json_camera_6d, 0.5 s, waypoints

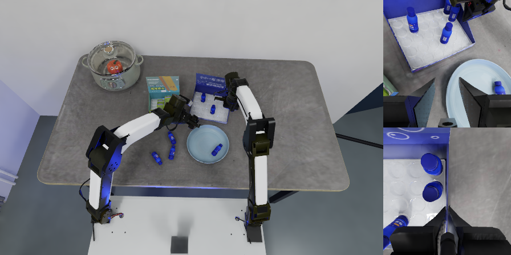R 192 -98 1124, 3 29 96, 97 22 -10, 2. L 11 -37 1031, 55 4 83, 73 46 -50, 35. Camera 981, 2 -47 -88
{"right": {"position": [0.192, -0.098, 1.124], "rotation": [0.237, -0.933, 0.272, 0.971, 0.218, -0.100], "gripper": 0.002}, "left": {"position": [0.011, -0.037, 1.031], "rotation": [0.406, -0.886, -0.224, 0.729, 0.462, -0.505], "gripper": 0.035}}

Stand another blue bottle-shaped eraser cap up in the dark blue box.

{"right": {"position": [0.192, -0.097, 1.125], "rotation": [0.238, -0.935, 0.264, 0.971, 0.221, -0.094], "gripper": 0.000}, "left": {"position": [-0.075, 0.054, 1.001], "rotation": [0.212, -0.764, 0.609, 0.975, 0.121, -0.186], "gripper": 0.035}}
